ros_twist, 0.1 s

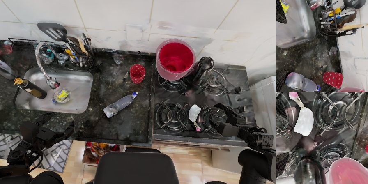R 354 -400 254, 55 28 -79, 83 -11 54, 68. L 274 322 300, 79 -25 -56, -30 -95 0, 95. Camera 153 8 1036, 34 -2 -94, 7 -100 4

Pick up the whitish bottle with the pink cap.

right_twist: {linear: {x: -0.042, y: 0.043, z: -0.051}, angular: {x: -1.02, y: -0.08, z: 1.01}}
right_gripper: {position: 0.068}
left_twist: {linear: {x: 0.000, y: 0.000, z: 0.000}, angular: {x: 0.00, y: 0.00, z: 0.00}}
left_gripper: {position: 0.095}
